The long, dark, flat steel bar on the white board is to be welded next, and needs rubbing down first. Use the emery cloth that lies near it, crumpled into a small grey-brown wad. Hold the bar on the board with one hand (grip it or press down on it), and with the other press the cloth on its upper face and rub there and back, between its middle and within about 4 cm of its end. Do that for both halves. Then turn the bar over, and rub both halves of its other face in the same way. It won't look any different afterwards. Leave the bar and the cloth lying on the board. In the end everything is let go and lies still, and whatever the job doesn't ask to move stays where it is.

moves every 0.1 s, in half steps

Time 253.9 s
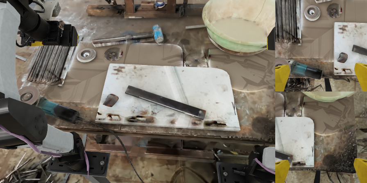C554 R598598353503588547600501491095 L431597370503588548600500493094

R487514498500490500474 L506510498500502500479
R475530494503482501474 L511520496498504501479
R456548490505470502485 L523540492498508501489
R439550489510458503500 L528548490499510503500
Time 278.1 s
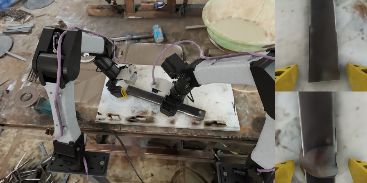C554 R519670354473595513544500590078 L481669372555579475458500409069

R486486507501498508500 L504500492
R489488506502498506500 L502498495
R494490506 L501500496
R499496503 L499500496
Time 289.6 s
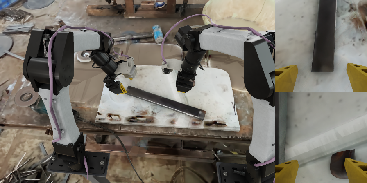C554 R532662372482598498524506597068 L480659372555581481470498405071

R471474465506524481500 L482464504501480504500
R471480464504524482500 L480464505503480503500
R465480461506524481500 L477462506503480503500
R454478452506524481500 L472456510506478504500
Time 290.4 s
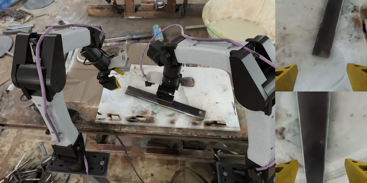C554 R518663356496600497537505593068 L473653373553584489487495401071

R479516488507514489500 L465450514508476504500
R492530503508512491500 L461446516508474506500
R502528512509510495500 L454438520509470508500
R505524513509508495500 L455434524513470506500
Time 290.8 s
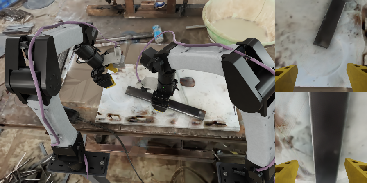C554 R515666353498600495540505592068 L467648374550586494499494400071

R503514514509506495500 L467442522512476504500
R501508516509504497500 L472450518512478504500
R503508514509504497500 L474454515510482503500
R502508512509504495500 L474454517511482502500
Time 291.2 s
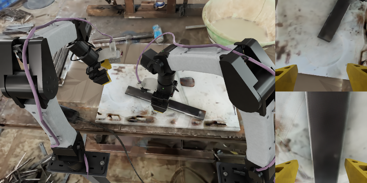C554 R515668354498600496540504591068 L464645375548588498508494401071

R504508511507504496500 L477452519513484502500
R504506511507504496500 L482456517513486502500
R504506511507504496500 L486458515513488502500
R504508511509502495500 L484458516513488502500
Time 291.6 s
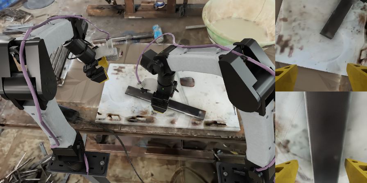C554 R515668354498600496540504591068 L461643376546589501514494401071

R506510511509504495500 L482458517513488502500
R506510511507504496500 L482458517515488501500
R506508511507504496500 L486460515515492501500
R504504511507502496500 L493464515515494501500
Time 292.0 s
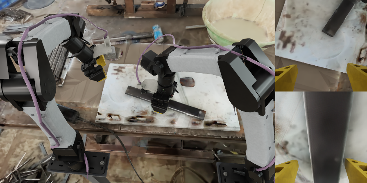C554 R515669354498600496540504591068 L459641376545589503518494402071

R504504511509502495500 L494466515515496499500
R504504511507502496500 L496468514515496499500
R504504511507502496500 L496468514515496499500
R505502509507502496500 L496468514515496499500
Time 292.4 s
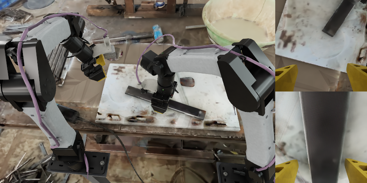C554 R515670355499600498541503591068 L459640376544590504519495402071

R504502505505502496500 L496472514515498499500
L498482511510498499500
L499494509
L501502508
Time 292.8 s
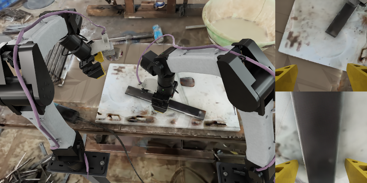C554 R516670355500600500542500591068 L458637377544589509520499402071

L502502506
L501502504
hold
hold
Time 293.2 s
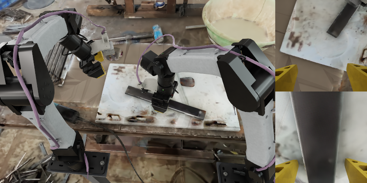C554 R516670355500600500542500591068 L458637378544589509520500402071

hold
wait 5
R500498500500500500460
R500498500500500500460
R500498500500500500460
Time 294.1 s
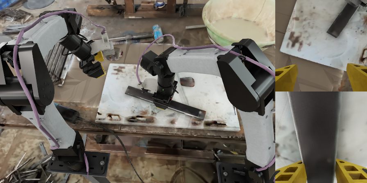C554 R516670356500600500542500591037 L458637378544589509520500402071

R500498500498500501464
R500498500500500500463
R497498499500500500463
R497476499
R500454500
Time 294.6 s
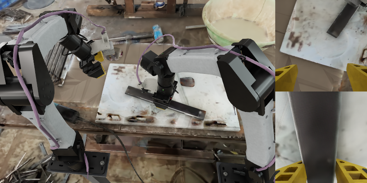C554 R516670355501600500542500591037 L458637378545589509520500402071

R501424502500500506490 L497498499
R499398503505498513490 L495494498
R494390506506498519490 L494492496
R491380511514496533490 L493484492
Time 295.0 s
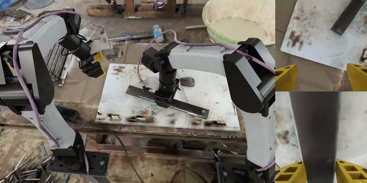C554 R517664354500600497542503591037 L457637378545589510521500402071

R491378516518492547490 L491476486
R490382514521490554490 L494468481
R491392510522488558490 L496464476
R482400510523486560490 L505460473
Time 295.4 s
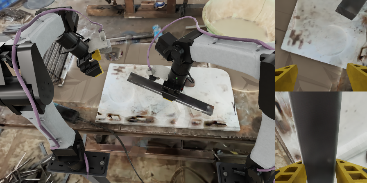C554 R520652354484599501541505591037 L456635378545589509522499402071

R475402515524484564490 L513456470
R470398519527484567490 L525452468504504492500
R469394521528482569490 L535452467503506484500
R467392520530482570490 L551452463502510470500
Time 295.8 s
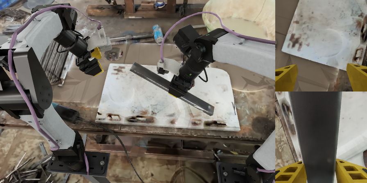C554 R522644354461592505538511592037 L458629375549587510520499402071

R465390521533482571490 L562452464503512459500
R464390519534480573490 L574452462502516451500
R464386519535480572490 L582456457503518446500
R464384519536480574490 L593458456504520444500
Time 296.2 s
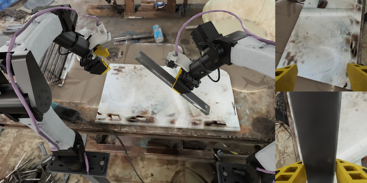C554 R523638354440580509533515593037 L468624372567574507515495401071

R464382519539480576490 L598454458506518443500
R465382516541478575490 L601450463508518442500
R467382515542478574490 L600448466508516442500
R467388514540480562490 L574456475506510456500
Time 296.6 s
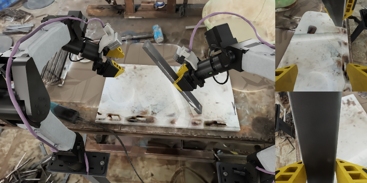C554 R523633355423563512529516594037 L482620366584554500505493400071

R470388512540480562490 L573456477506510456500
R474386509541480564490 L578454480505510454500
R477392508539480558490 L567460479506508462500
R481392506539480558490 L573456477507510458500
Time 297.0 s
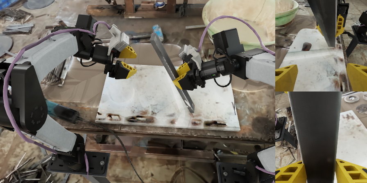C554 R522631356414549514525517595037 L491618363592540497500492400071

R481388506542480560490 L572450482508508457500
R484392503540480556490 L562456485508508461500
R487394500542480553490 L561450487509508463500
R487394498544480548490 L552448493511508464500
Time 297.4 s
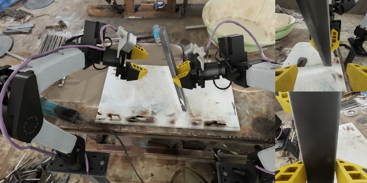C554 R522628357406530515522518596037 L501615360597522493495491401071

R490400497543480545490 L545452491512506468500
R492406496541482539490 L541452490514506472500
R493414498540482535490 L533454493512504475500
R495424498537484527490 L521466495511502482500
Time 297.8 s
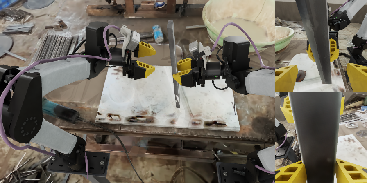C554 R521624358402516515517516597037 L507610359599510490491495401071

R496430495536486524490 L519478494507500485500
R498434494535488522490 L519482494506500487500
R498438494534488520490 L520486491506502487500
R500440494534490520490 L521486493506500487500
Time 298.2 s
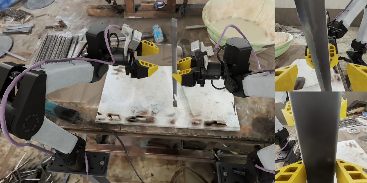C554 R521622358401510513514515598037 L509609359599504488489496401071

R501442496534490518490 L521486493506500487500
R501442496533492516490 L515488495507498489500
R501442496532492512490 L510490499506496492500
R501446496531494510490 L504492501504494494500
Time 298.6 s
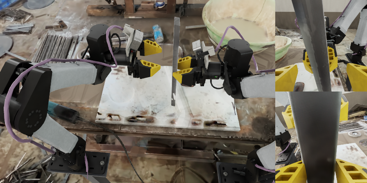C554 R521621358401505512512514598037 L511607358599500487487498401071

R502450495530494509490 L504496499503496497500
R501452496530496509490 L504498499503496497500
R501458497528496507490 L504500499503496497500
R500464500523498507490 L504500499
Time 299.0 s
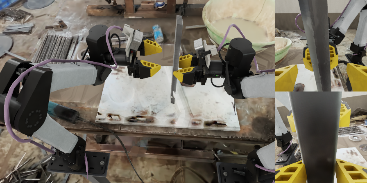C554 R521618357400502509510508599037 L511607357599499487487499401071

R500470500520500504490 L503500501
R501478504514502504490 L501500504
R501484504509502501490 L501500504
R501488504507502502490
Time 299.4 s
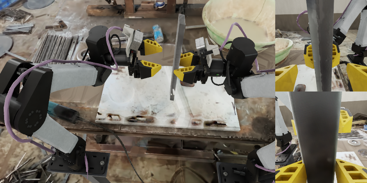C554 R521616357400500509509503600037 L511607358599499488488500401071

R499492504
R499492504
R499494504
R499496503
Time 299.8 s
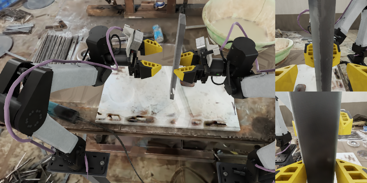C554 R521615357400500509509501600037 L511607358599499488488500401071

hold
hold
hold
L520500495
L536500494
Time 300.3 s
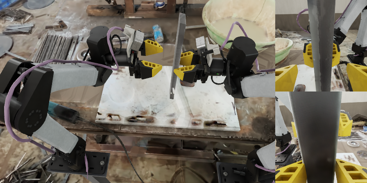C554 R521615357400500509509501600037 L513607357599499487487499401071

L545498495
L531494504
L525486511504494499500
L523482511504494499500
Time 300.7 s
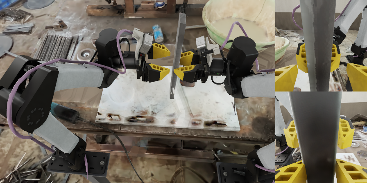C554 R521615357400500509509501600037 L518609355599500487487497401071

L524482509504496499500
L523484507
L522486507
L520486508
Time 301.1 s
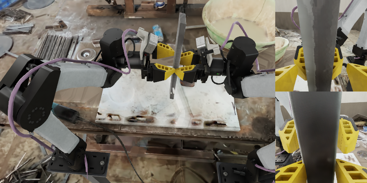C554 R521615357400500509509501600037 L522609355599500487487497401071

L522486507506498498500
L515484507506498498500
L511484509506498498500
L505484509506498498500
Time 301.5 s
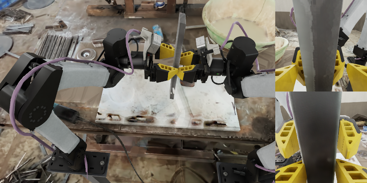C554 R521615357400500509509501600037 L523609355599500488488496401071

L503484509506498498500
L503484508506498498500
L504484507506498498500
L502486506
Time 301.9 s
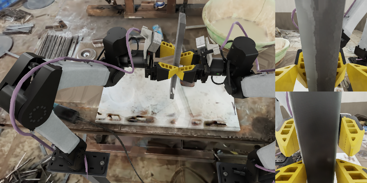C554 R521615357400500509509501600037 L524608356599500488488498401071

L501492502
hold
hold
L500498500500500500460
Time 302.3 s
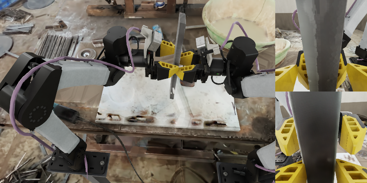C554 R521615357400500509509501600037 L524607356599500489489499401062

L500498500500500500460
L499496498502500499460
L499496498502502499463
L499496498502500499463
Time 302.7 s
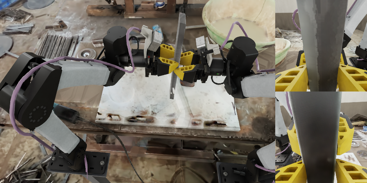C554 R521615357400500509509501600037 L524607356599500489489498401038

L499496498502500499463
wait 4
R500500500500500500529
R501500502500500500529
R500500500499500498526
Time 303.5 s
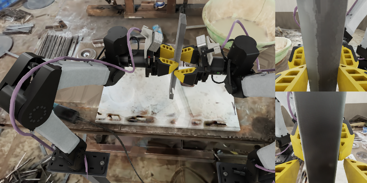C554 R521614357400499509509500600065 L524608357599501490490498401038

R501510502 L499492496
R500510500 L499492496
R500512500 L499492496
R499512498 L499492496
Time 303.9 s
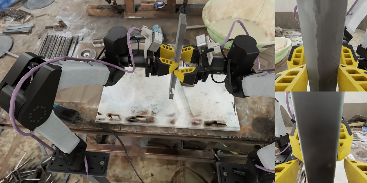C554 R521614357400500510510500600065 L524608357599501490490498401038

R521512495 L499492496
R544512493 L499492496
R571516492493500492500 L499494498503502503490
R582526487490496484500 L497494499504502511490
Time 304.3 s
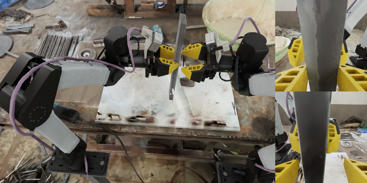C554 R529612359401501514514495599065 L524609356599502489489496401038

R559532482486492484500 L497494499504502511490
R551542482481490475500 L498488501508500525490
R550562481473490465500 L497488503514502533490
R565574480469492453500 L494498502514500546490
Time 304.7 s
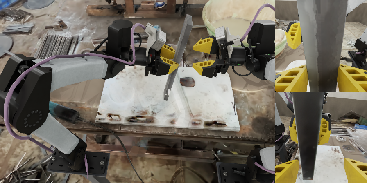C554 R536611362402511515514489598065 L524608357598514489489497401038

R581580478466496444500 L491516499514500552490
R597582475465498434500 L485544494507500559490
R605580468464496426500 L482560491504500562490
R607576459463494422500 L481570494503502564490
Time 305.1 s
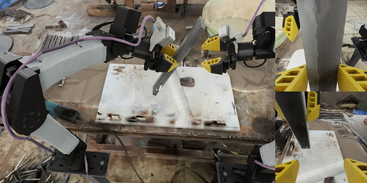C554 R545616366406529520517488598065 L524609357593535492491501400038

R602576452459492423500 L482578496501502565490
R587576447458490432500 L480584496499502566490
R567576448456492441500 L477582495501502563490
R556570460458496447500 L477580493501502563490
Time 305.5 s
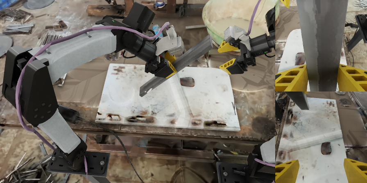C554 R562622366427566518512487598065 L523620357577564493490501400038

R552562474463500447500 L477580495502502563490
R546558480465504448500 L478582497502502563490
R539558484466504450500 L476584498502502563490
R527558486467506459500 L472588499502500563490
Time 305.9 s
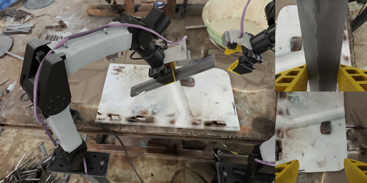C554 R569626368448584515509488599065 L523631357556583495489501401038

R522558490469508466500 L470588498502500563490
R512556492471508478500 L468590498501500563490
R503552497475506489500 L468590498501498565490
R492550503478506497500 L466592499501498565490
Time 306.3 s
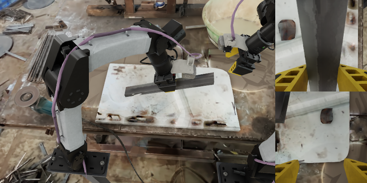C554 R572631369460591512510492599065 L523644357532595498488502401038

R483550506480506503500 L461594498502498567490
R479548507480504505500 L456580496500496561490
R477546508482504504500 L454564497499496553490
R483544506482504504500 L454558495497496541490
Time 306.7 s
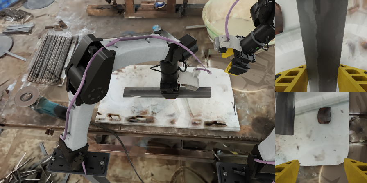C554 R570635372461591511509492599065 L523656358512599501488503401038

R488540502482506504500 L458554493498496530490
R490538497482506504500 L461554490496498525490
R492536494482504504500 L461558486493498522490
R490534491482504504500 L461552484491498522490
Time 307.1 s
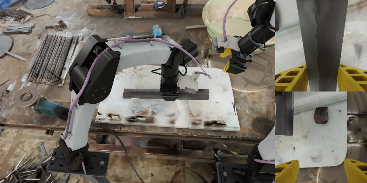C554 R570636375461591512510492599065 L522660358510599503489504401038

R490532489480504505500 L461550484491498522490
R491532486481504506500 L461546486491500522490
R491532486481504506500 L461546484491500522490
R490532484481504506500 L460548482491500522490
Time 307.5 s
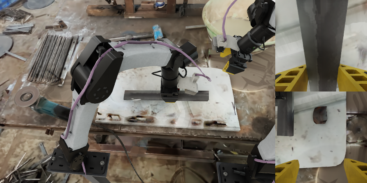C554 R570637375461591512510491599065 L523663359510599503489504401038

R490532484480504505500 L457548481491500522490
R490534484479504505500 L457548481491500522490
R490534482479504505500 L458544483491500522490
R490532482480504505500 L460538482491500522490
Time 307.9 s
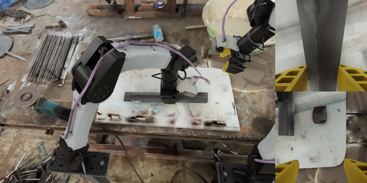C554 R570637376461591512510492599065 L523666359510599503489504401038

R490530482481502506500 L458532483491500522490
R489528480481502506500 L457530481491500522490
R489526480483502506500 L455528480489500523490
R490518482485502505500 L455528480489500523490
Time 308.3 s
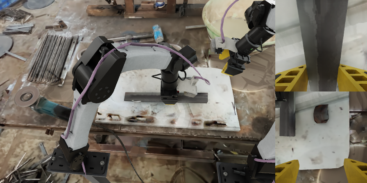C554 R570640375461592508511496599065 L522667359509600504489505401038

R490508484489502506500 L459526480490500520490
R493506486493500504500 L464518483491500518490
R495504491 L474510486492500513490
R498502494 L484502491494500508490
